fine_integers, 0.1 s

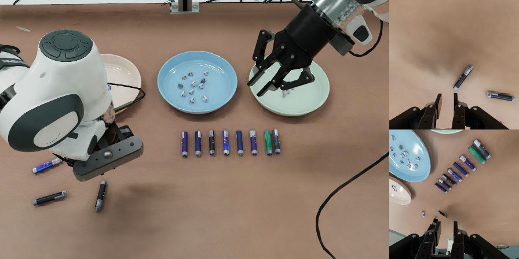R 518 -137 213, -27 59 -76, -76 -62 -20, 25. L 420 167 81, -1 0 -100, -48 87 1, 24. Camera -8 -2 854, 55 -1 -83, -1 -100 1
51845,-13732,21262,-23655,10230,7143,2486,41982,16725,8071,7848,-30348,-107,2379

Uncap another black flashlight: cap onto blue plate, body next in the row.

51595,-13936,21267,-23736,10191,6993,2512,40849,18180,7766,3969,-31170,44,2414
